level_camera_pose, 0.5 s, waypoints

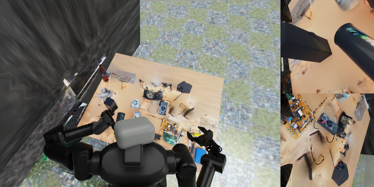R 408 1218 319, -31 58 75, 92 0 38, 92. L -262 1228 492, -10 79 61, -84 26 -47, 92. Camera 1394, 0 89 46, 100 0 0
R602805330469558575592500538092 L434807373490579561416526453092

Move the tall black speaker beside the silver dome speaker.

L439797382474592530446512416092
